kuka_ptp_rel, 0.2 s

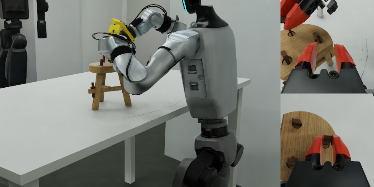R joints -90 -29 48 2 68 61 -2, 345 89 189, 50 64 -59, 87 -39 31, 12. L joints -19 63 17 -30 -56 52 -50, 258 107 182, 40 -85 -34, -90 -43 1, 26. Camera -548 1095 352, 57 -79 -23, -81 -59 1

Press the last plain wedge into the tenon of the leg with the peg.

R: PTP_REL {A1 0.01, A2 0.00, A3 -0.02, A4 -0.10, A5 0.12, A6 0.07, A7 -0.17}
R: GRIP(0.0)
L: GRIP(24.9)
